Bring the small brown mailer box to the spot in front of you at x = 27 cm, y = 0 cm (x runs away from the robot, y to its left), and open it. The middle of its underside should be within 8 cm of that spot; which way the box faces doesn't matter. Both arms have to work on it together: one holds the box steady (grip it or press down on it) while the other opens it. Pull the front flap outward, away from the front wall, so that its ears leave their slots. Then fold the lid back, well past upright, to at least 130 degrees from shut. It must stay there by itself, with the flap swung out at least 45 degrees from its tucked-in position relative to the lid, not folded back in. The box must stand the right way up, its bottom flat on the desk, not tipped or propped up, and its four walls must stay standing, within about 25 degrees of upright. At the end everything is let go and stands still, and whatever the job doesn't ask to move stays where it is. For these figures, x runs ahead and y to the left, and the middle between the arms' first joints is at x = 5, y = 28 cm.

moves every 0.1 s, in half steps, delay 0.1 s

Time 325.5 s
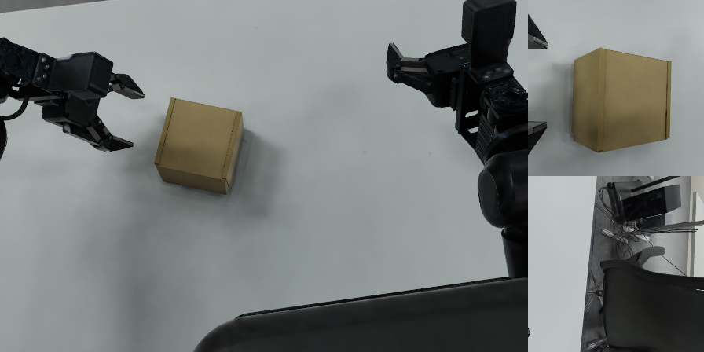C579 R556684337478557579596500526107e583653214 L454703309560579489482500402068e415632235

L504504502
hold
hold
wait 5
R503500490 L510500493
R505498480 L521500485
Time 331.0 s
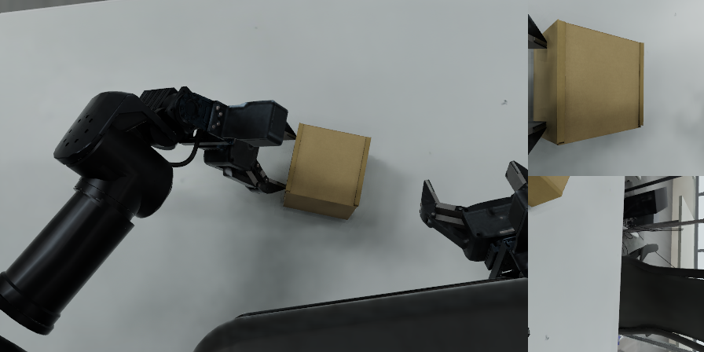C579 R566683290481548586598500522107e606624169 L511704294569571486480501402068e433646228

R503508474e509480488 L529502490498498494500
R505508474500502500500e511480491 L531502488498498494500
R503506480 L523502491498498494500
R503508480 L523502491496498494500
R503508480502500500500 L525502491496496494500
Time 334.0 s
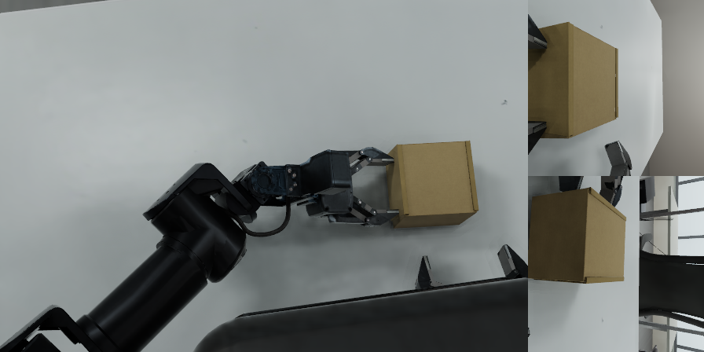C579 R571706267487536592599499514107e602624167 L551704285594532507507501400068e449652220

R498522504504502502500 L518502495499494490500e504498508
R498526506e499526524 L518502499499492490500e503498510
R498530508502500500500e502526528 L520506495500494492500
R498516508 L506496496501496490495
R498506504 L494486494501498490495
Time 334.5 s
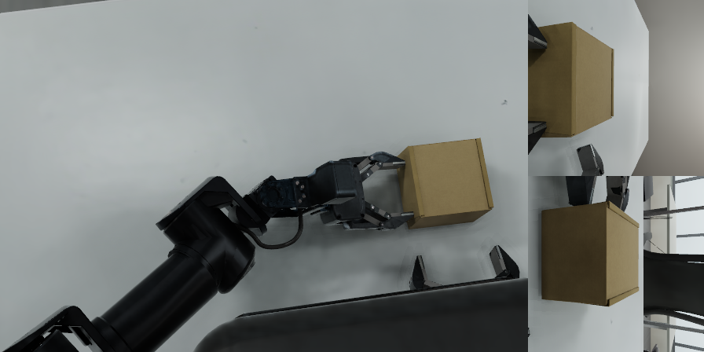C579 R570711268488534593599500513107e601628170 L555704284596524512512501401068e452652221

L488482495500498492489
L494478498500500492491e480496505
Re512502509 L498476498500500492494e479496511
Re513502511 L498478500502500494500
L498478498500500494500
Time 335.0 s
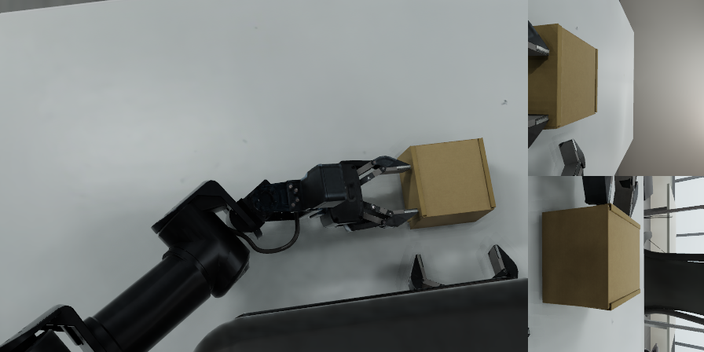C579 R570711268488534593599500513107e602629172 L554698283598516513513500401056e449652221

L498482500500500494500
L498486498
L496492500498498496500
L496490500
L498492500500500496500e489496511
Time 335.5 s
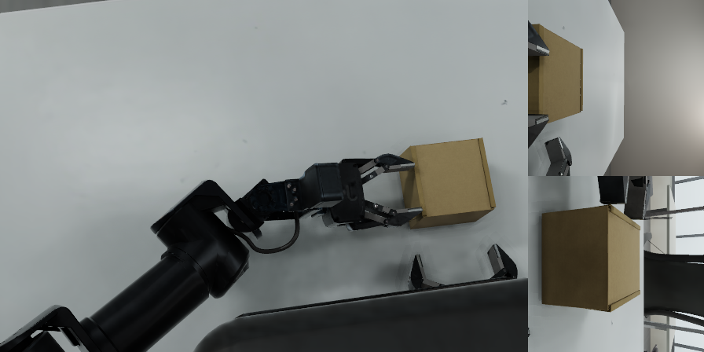C579 R570711268488534593599500513107e602629172 L555694283598512512513500401056e448652220

L498490502500500494500e489494515
L498494500
L498494500500500498500
L498492502500498496500
Re510502507 L498492502500498496500
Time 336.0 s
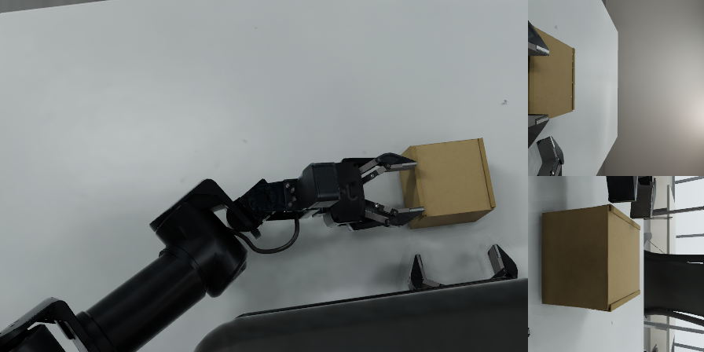C579 R570711268488534593599500513107e603629172 L555691283599508512512501401056e447652222

Re510502507 L500490502500500496500
L500490502500500496500
L504494502
L506496502e495496514
L508498502e495496516
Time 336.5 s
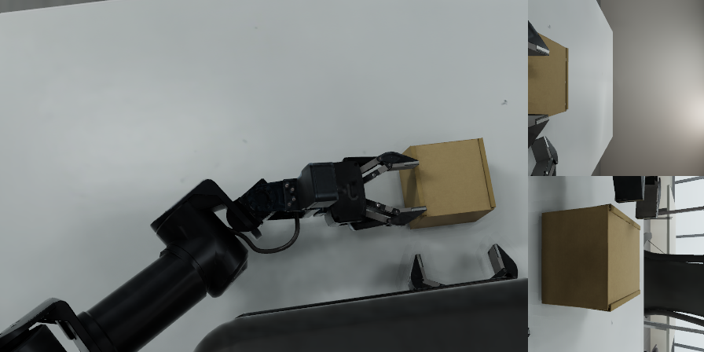C579 R570711268488534593599500513107e604629173 L555689283599506513513500401056e447652222

L506502500
L504502502
L504498502
hold
hold
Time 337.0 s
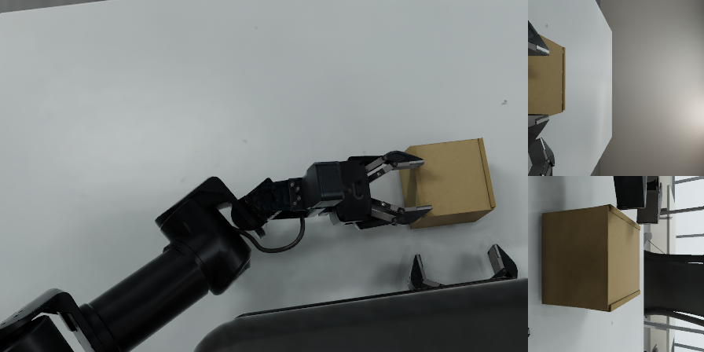C579 R570711268488534593599500513107e604629173 L557689283599506512512501401056e447651224

hold
R500500508 L500500504
R497502516 L500502506
R495500522502502500500 L498502506
R493498520 L498500506
R493500516 L498500506
R495502516 L498500506
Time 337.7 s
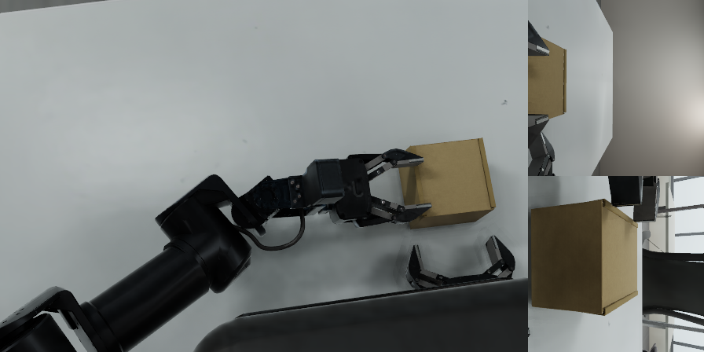C579 R570712272489534594599499512107e603631174 L557690284599506512512500401056e447651225

R495500516 L498500506e497494518
R495500514 L498500506500502498500e497494520
R493500510 L496504502
R493500510 L498504504
R495500510 L500502502
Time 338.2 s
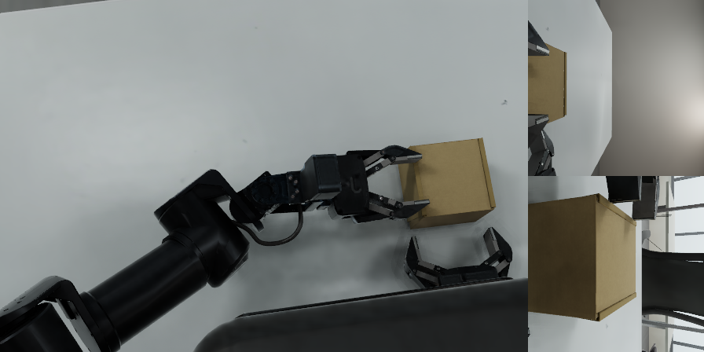C579 R569712275489533594599499512107e603632176 L556690285599505512512500401056e447650227

R495498510
R495498510 L500502500
R495500510 L500502500
R497500510 L500504500
R497500510 L500504500e493496512
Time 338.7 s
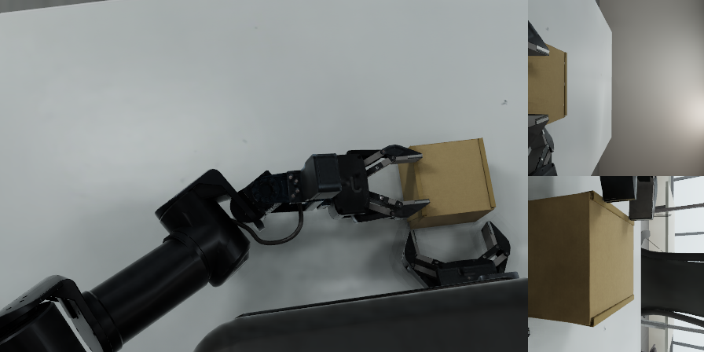C579 R569712277489533594599499512107e603633177 L556690285599505512512500401056e448650228

R498500508 L498504500e493494512
R498500508 L496508498
R497500510 L496510500
R498500508 L496512500
R498498504 L496512500
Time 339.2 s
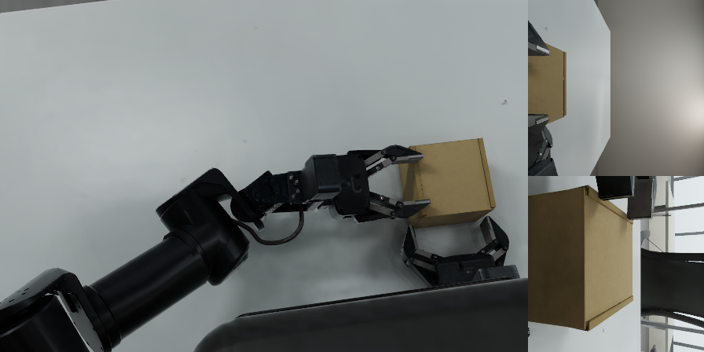C579 R568712279489533594599499512107e603634178 L557690285599504511511501401056e448650229

L496512500
L496512500
L496512500
L496512500
L496512500
L496512500
L496512500
L496512500
L494512500
L494512500
L494512500
L496510500
R500500500500502500494 L496510500
R500500500500502500494 L494510500
R500500500500500500488 L494510500
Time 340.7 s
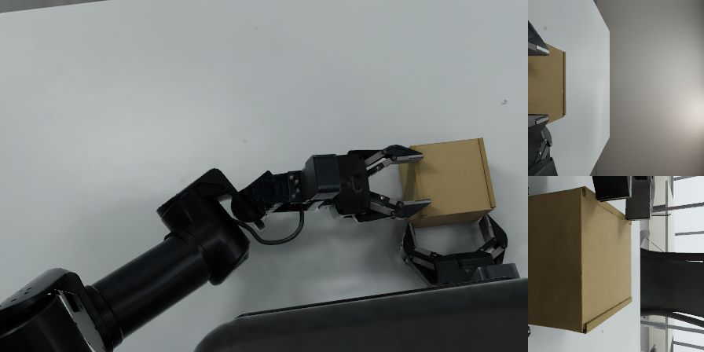C579 R568712279489533594599500512104e602634178 L557690285599504511511501401056e448650229

R500500500500500500489 L496510500
R500500500500500500492 L496510500
R500500500500500500494 L496510500
R500502494490500497494 L496510500
R501504488482500497504 L496510500
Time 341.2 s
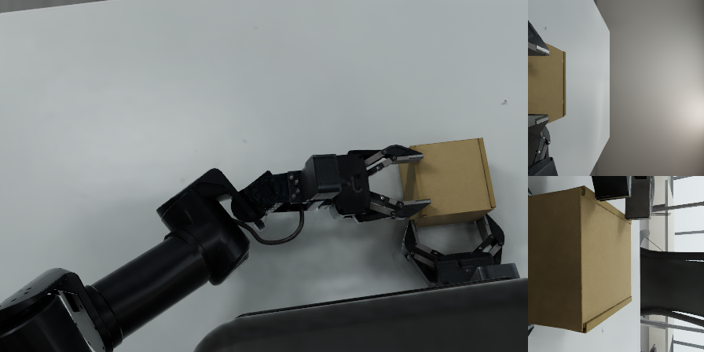C579 R568712279490535593599500511099e603633177 L557690285599504511511501401056e448650229

R501502480472498496500 L496510500
R501502476466498496500 L496510500
R503500474466498496500 L496510500
R503498474466500496500 L496510500
R501498474466500496500 L496510500
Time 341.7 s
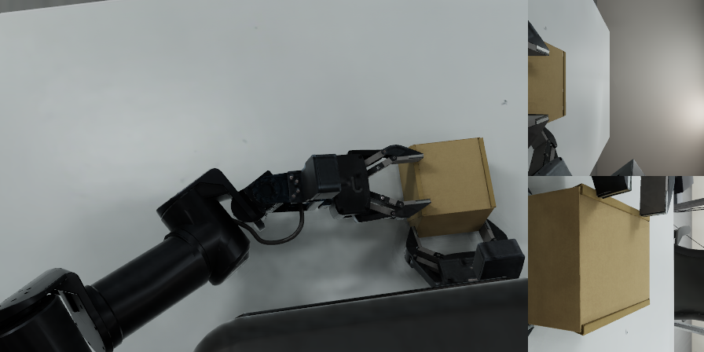C579 R569713275491558581599500511099e610627175 L557690285599504511511501401056e448650229

R501496476466498496500 L496510500
R503494476466498496500 L496510500
R503492478466498496500 L496510500
R501492480466500496500 L496510500
R501490484468500496500 L496510500
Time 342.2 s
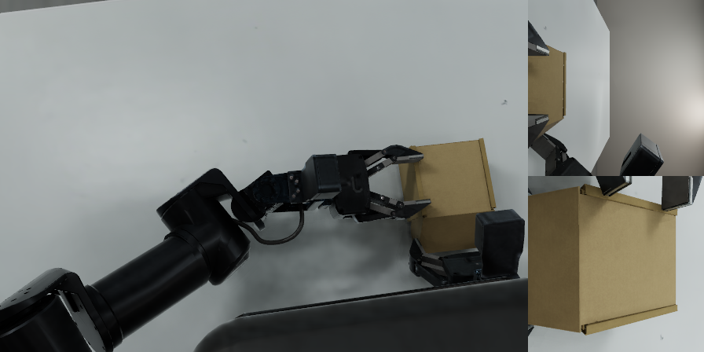C579 R569712269493581559599500511099e616624178 L557690285599504511511501401056e448650229

R503490486468498496500 L496510500
R503488486468498496500 L494510500
R503488488468500496500 L494510500
R501486488466500496500 L494510500
R500492498482500497500 L494512500
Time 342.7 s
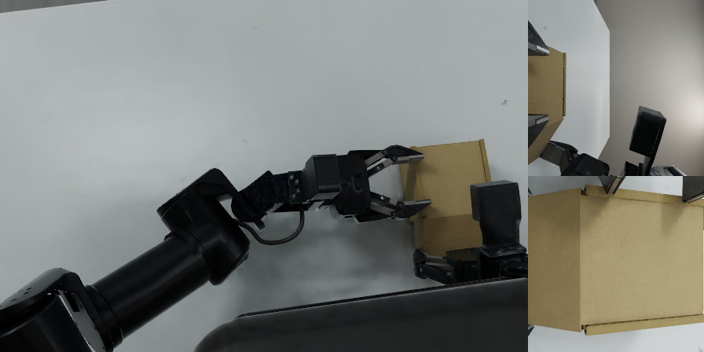C579 R570708262497596528599500512099e613631185 L557690285599504511511501401056e448650229

R500500508 L494512500
R500502504 L496510500
L496510500
L496510500
L496510500
L496510500
L496510500
L496510500
L496510500
L496510500
L496510500
L496510500
R500500500500500500514 L496510500
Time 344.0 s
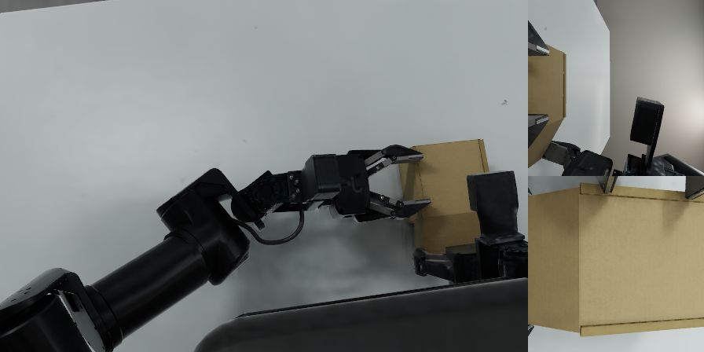C579 R570708263497596527599500512099e611635187 L557690285599504511511501401056e448650229

R500500500500500500508 L496510500
R500498500500500500506 L496510500
L496510500
L496510500
L496510500
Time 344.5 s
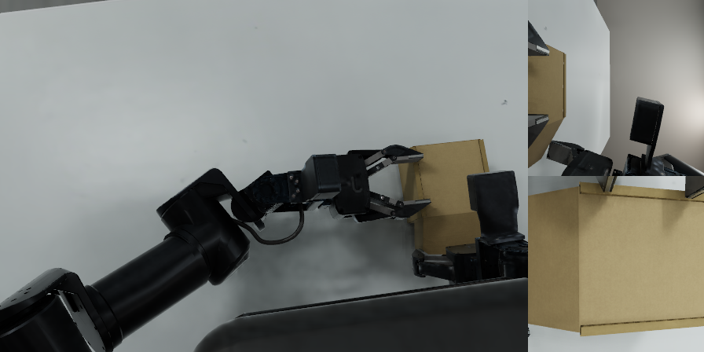C579 R570708263497596527599500512107e611634187 L557690285599504511511501401056e448650229

L496510500
R501498490502500502500 L496510500
R501496480506500502500 L496510500
R506496462512498501500 L496510500
R505498448516498501500 L496510500
R502506434522498503473 L496510500
R500514432530498506473 L496510500
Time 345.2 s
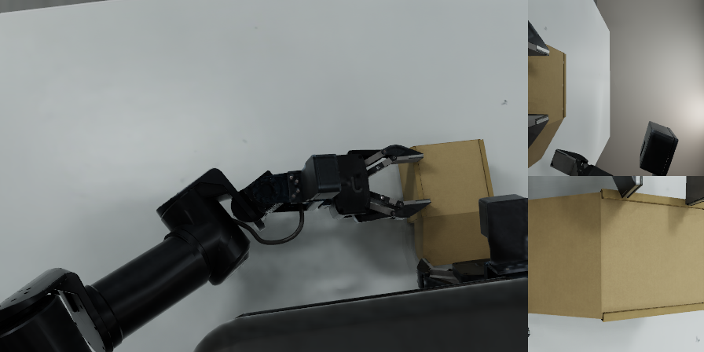C579 R571706260496590544599499511101e615623177 L557690285599504511511501401056e448650229

R497520436530498506460 L496510500
R499524444528498504470 L496510500
R497520474530498504460 L496510500
R496518494532500506466 L496510500
R497512516534500506462 L496510500
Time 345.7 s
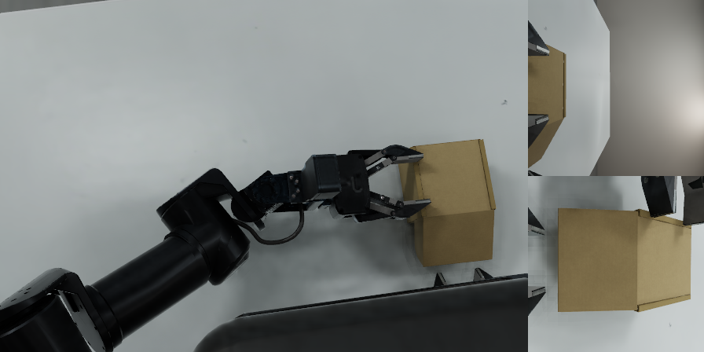C579 R571709254492570571599499512034e614612166 L557690285599504511511501401056e448650229

R495510526534500504476 L496510500
R494496534536500504488e458538496 L496510500
R494484532536500506500 L496510500
R496462528536502504500 L496510500
R497448526536500504500 L496510500
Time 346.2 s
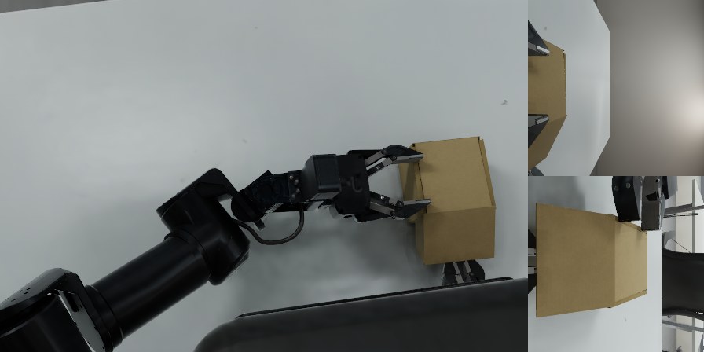C579 R570704262489542590599499512011e607618165 L557690285599504511511501401056e448650229

R496432530528500504500 L496510500
R496424536516500501500 L496510500
R494416546506500500500 L496510498
R493420548496500500500 L496510498
R493426556488498499500 L496510498
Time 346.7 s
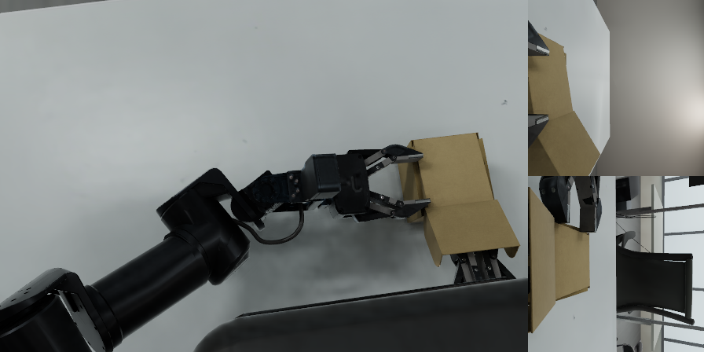C579 R569688271490531594599499511011e607617165 L557690285599504511511501401056e448650229

R491432564484498499500 L496510498
R490446568486498497500 L496510498
R490458572490498497500 L496510498
R493468564492498500500 L496510498
R490476568492498500500 L496510498
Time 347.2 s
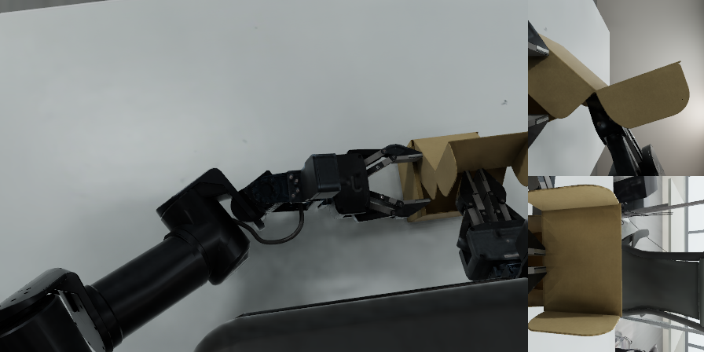C579 R567677286490545589599500512011e613618170 L557690285599504512512501401056e448650229

R492486574490500497500 L496510498
R492482572494500498500 L496510498
R492492572492500498500 L496510498
R492508572486500497500 L496510498
R497502564492500500500 L496510498
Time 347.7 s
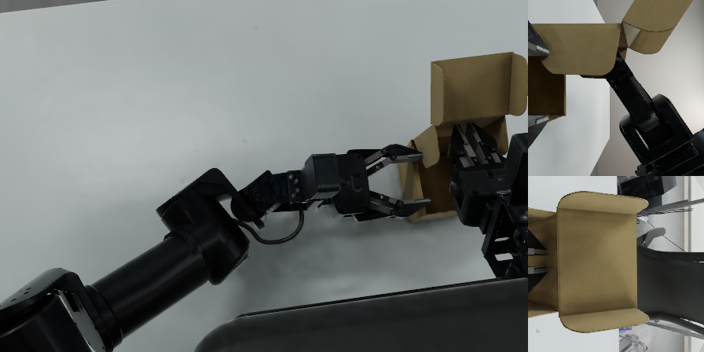C579 R565678302490558581599500512011e612632185 L557690285599504512512501401056e448650229

R497504556494500500500e473546557 L496510498
R498520542490500497500e471540553 L496510498
R496518538490502499500 L496510498
R496514532492502500500 L496510498
R497504520 L496510498
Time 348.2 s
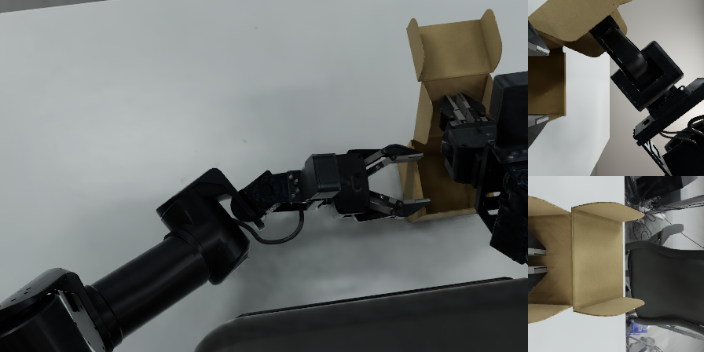C579 R564682311491565576599499512011e607642197 L557690285599504512512501401056e448650229

R499508514496500500500 L496510498
R500514508492498500500 L496510498
R499512512492500500500 L496510498
R501510512494502500500 L496510498
R499512512494500500500 L496510498
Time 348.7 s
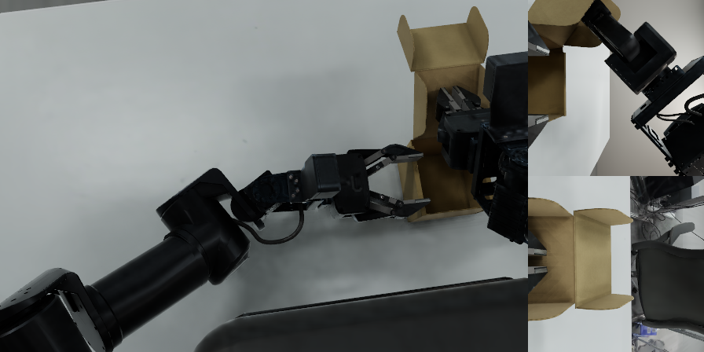C579 R564685314491569572599500512011e604645204 L557690285599504512512501401056e448650229

R499512510494500498500 L496510498
R500508508 L496510498
R498504504 L496510498
L496510498
L496510498
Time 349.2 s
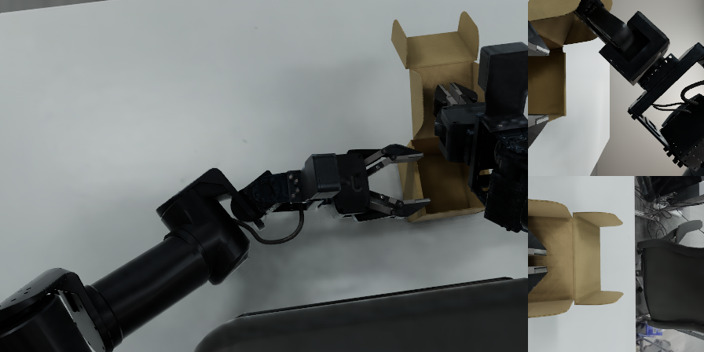C579 R564686315492571570599499512011e603646207 L557690285599504512512501401056e448650229

L496510498
L496510498
L496510498
L496510498
L496510498
L496510498
L496510498
L496510498
L496510498
L496510498
R500490494 L496502498
R501480488 L498496498
R503474484 L498490498
R503484488 L500488498
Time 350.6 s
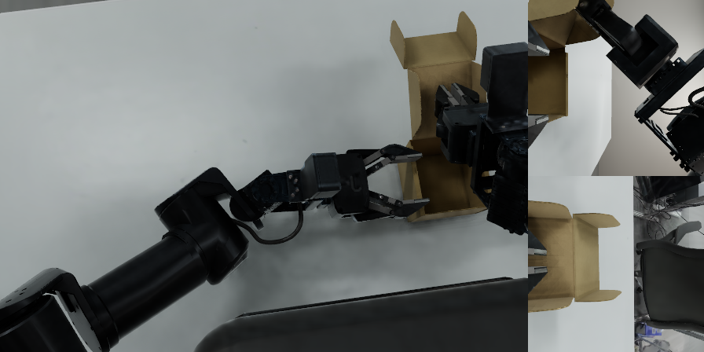C579 R564683314492571570599499512011e603646206 L556690285599506512512500401056e447649229

R503484488 L500486496
R503478484 L500482498
R503474484 L500480498
R503474486 L500480500
R503476486 L498480500
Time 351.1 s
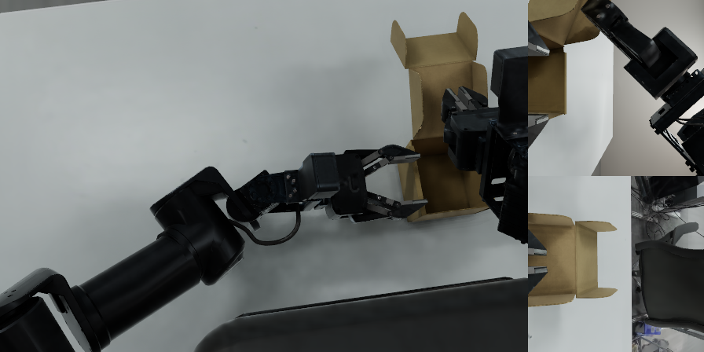C579 R564678311492571570599499512011e603646204 L555689285599506512512500401056e444649229

R503474486498500500540 L498478500500500498529e484494507
R503474486498500500540e510496503 L496478500500500498529e483492509
R502470492502502502540e518492503 L498480498502502498520
R506476492502502500522 L498482500502500498506
R505480490500500498511 L498482500
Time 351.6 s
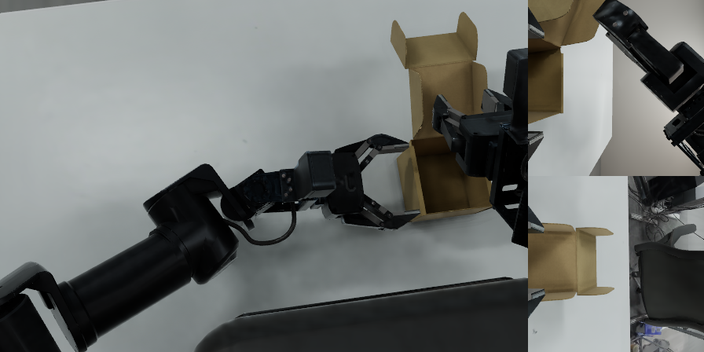C579 R564672308491571569599500512057e603645204 L554686285599507512512500401084e441648229

R503484490 L498484500
R502476494502500500540e522490507 L498480500500502496522
R502472492500502500540e528488509 L498474500500502496522
R507474490500500498531 L498472500502500498515
R504476494502500498513 L498476502
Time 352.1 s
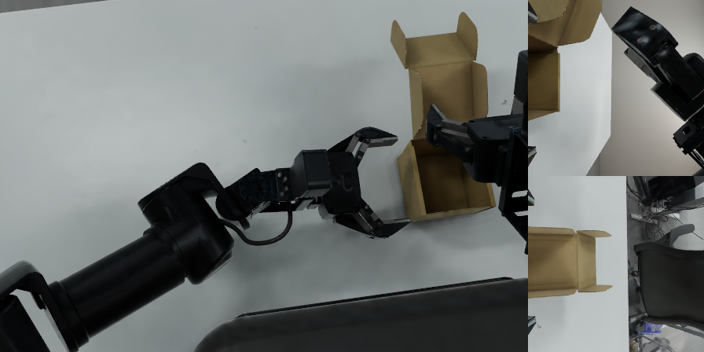C579 R564667305491572569599500512099e606644205 L552684284599507512512499401104e438647229

R504474496 L498470502
R502472496e529486518 L500464502
R502480500e539480514 L502470502
R504496498 L502482502
L502488502
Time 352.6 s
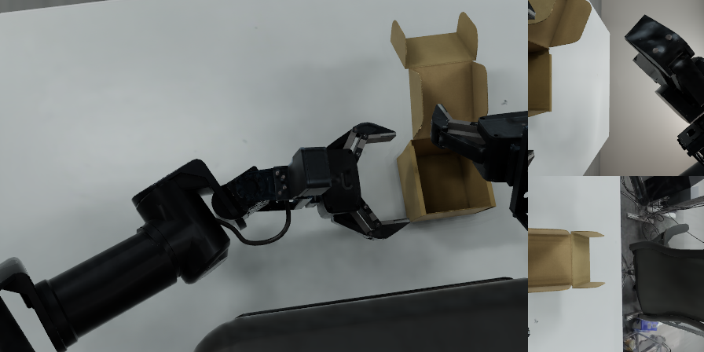C579 R565661305492571570599500512107e610642208 L552680284599507512512500401106e435646229

L502488502
L504488502
L504488502
L502490500
L502492500
L502496500
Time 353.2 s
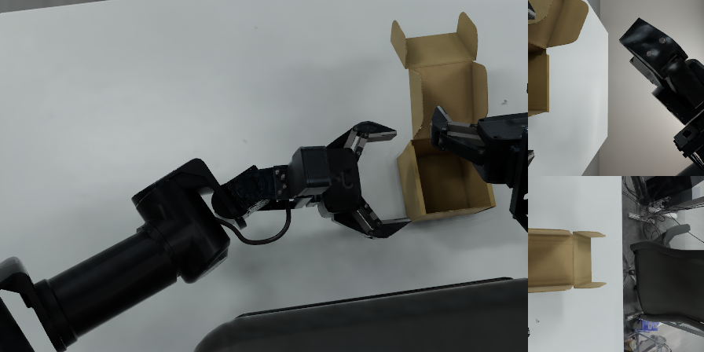C579 R565662304492571570599499512107e611642207 L552679285599506512512500401106e435646229

hold
hold
hold
hold
hold
